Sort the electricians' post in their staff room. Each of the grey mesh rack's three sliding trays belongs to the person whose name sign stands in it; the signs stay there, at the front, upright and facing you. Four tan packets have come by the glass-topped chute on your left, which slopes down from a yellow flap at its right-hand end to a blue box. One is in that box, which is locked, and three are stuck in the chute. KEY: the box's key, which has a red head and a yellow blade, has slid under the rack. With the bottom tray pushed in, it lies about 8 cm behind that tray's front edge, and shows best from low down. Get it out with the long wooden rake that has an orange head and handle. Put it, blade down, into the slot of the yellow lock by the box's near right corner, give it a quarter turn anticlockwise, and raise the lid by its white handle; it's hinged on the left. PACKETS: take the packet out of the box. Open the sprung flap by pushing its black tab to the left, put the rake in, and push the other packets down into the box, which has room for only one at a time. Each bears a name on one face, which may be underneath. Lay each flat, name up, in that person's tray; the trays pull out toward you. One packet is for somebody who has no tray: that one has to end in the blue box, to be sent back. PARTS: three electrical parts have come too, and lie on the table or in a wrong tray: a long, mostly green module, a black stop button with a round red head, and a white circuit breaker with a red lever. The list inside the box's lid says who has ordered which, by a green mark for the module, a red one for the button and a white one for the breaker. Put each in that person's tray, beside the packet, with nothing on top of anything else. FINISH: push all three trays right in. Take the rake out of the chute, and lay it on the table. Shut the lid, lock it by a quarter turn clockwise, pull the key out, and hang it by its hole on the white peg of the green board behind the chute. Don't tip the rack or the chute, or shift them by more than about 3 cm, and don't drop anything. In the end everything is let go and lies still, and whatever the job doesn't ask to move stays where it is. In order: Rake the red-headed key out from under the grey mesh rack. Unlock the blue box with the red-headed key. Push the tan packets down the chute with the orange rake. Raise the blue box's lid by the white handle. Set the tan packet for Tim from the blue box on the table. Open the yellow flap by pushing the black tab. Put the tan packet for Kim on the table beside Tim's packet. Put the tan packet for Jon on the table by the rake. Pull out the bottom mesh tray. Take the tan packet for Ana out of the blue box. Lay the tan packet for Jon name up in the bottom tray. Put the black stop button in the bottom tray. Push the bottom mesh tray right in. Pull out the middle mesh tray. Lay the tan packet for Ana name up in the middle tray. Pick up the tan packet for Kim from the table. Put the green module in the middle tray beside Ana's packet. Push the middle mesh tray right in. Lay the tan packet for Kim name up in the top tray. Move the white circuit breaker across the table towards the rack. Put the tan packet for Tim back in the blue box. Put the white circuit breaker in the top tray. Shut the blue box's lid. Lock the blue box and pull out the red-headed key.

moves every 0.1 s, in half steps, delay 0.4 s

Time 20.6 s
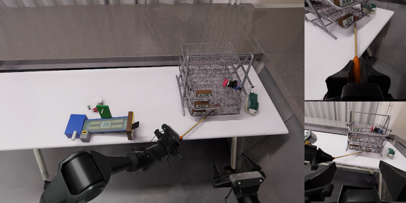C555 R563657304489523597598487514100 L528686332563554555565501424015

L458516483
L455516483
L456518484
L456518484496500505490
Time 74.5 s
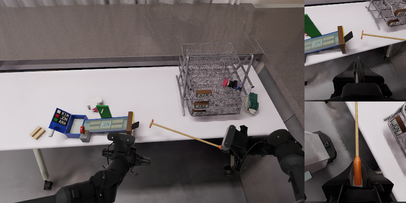C555 R566670315465590528540487591016 L482658313518570569598495479000

L504508507506506510500
L503502505504504507500
L500496504
hold
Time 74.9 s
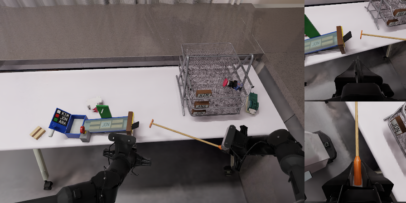C555 R566670315465590528540487591016 L483659313518570569597498478000

hold
L521466539497492499500
L544434574495484496500
L541440592484482500500
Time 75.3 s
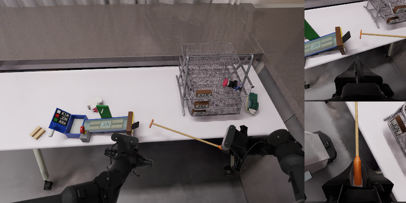C555 R566670315465590528540487591016 L483660314517569570597500476000

L527464591475484505500
L516494577467492508500
L517506567464500505500
L514524550466506502500
L513538537470510497500
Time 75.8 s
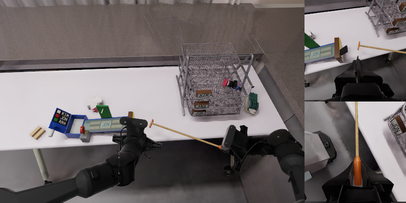C555 R566670315465590528540487591016 L490652327509573567599501485000

L503552517480508493500
L497558502489506493500
L496534500498502489500
L495514503503502486500
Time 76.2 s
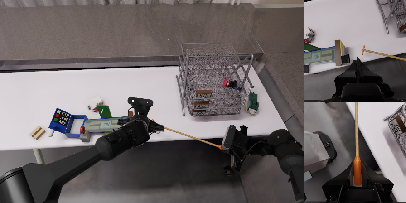C555 R566670315465590528540487591016 L489659337502586550599507485000

L489486509507500484500
L478472511507500484500
L464466510506498487500
L456470508503496489500
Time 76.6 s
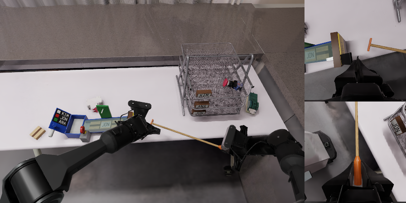C555 R566670315465590528540487591016 L487669336501590544598508481000

L457478507503496489500
L463480504503498486500
L472482507505500485500
L474484511507498484500
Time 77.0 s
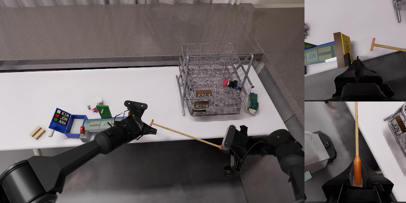C555 R566670315465590528540487591016 L482668337502589545598508481000

L481484511506496487500
L489484509504496488500
L496484505504498488500
L499484503504498488500
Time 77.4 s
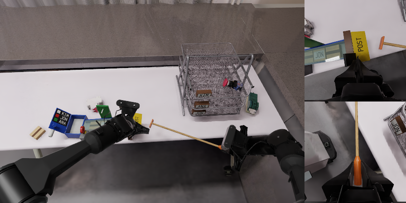C555 R566670315465590528540487591016 L476667337503589545598506480000

L502484503504496488500
L502486503504496488500
L502488503504498491500
L503492501503498493500
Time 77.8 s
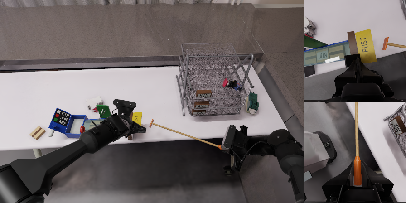C555 R566670315465590528540487591016 L475667338504589545598506481000

L503494501
L503496501
hold
hold
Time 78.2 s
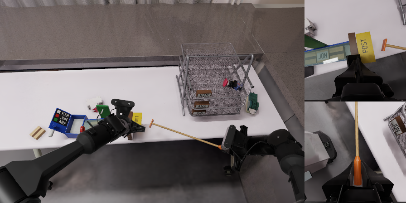C555 R566670315465590528540487591016 L475666338506588547598503482000

hold
hold
R481496511498498501490
R461492521497496502490
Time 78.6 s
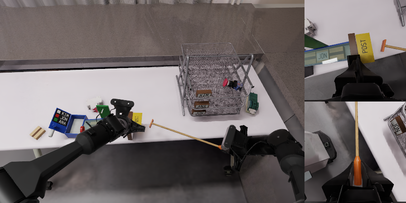C555 R566670315465590528540487591016 L475666338507588547598502482000

R449492524492494502490
R447498520490496503490
R456502517491498501490
R464504514494498501490
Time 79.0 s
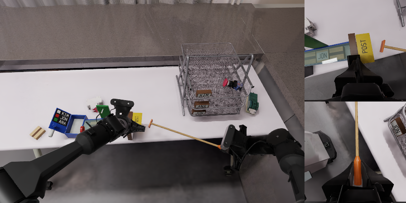C555 R563669316464589527538488592016 L475666338507588547598502482000

R473502514
R478502513
R487502510
R496502509501502497490
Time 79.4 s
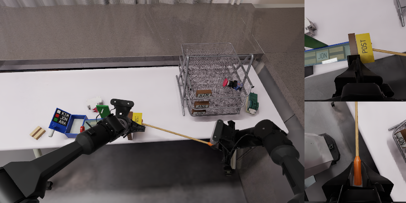C555 R554669318461590520535494594016 L475666338507588547598502482000

R502500508
R505500509
R500498512
R496498512503498498490
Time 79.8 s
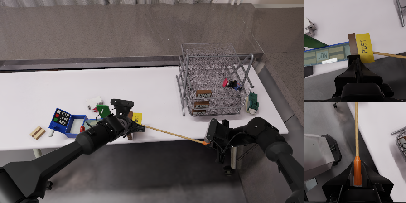C555 R551670318460590518534496594016 L475666338507588547598502482000

R492498514
R490500515
R489500516502498496490
R488500514
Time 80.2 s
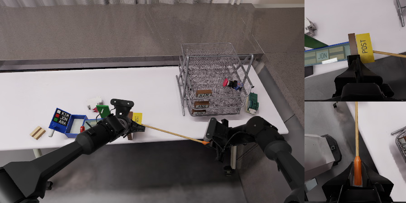C555 R550670319461590518534496594016 L475666338507588547598502482000

R489498513
R490498515503498498490
R490500515
R489502513502498496490
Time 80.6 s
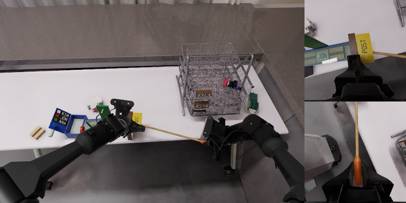C555 R548670321461590517532496595016 L475666338507588547598502482000

R493500509
R500498507
R504498507
R504498507
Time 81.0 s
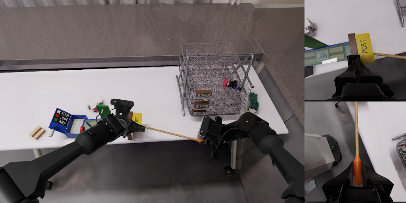C555 R545670322460590516531497595016 L475666338507588547598502482000

R504498507
R504498507
R503498505
R502498503
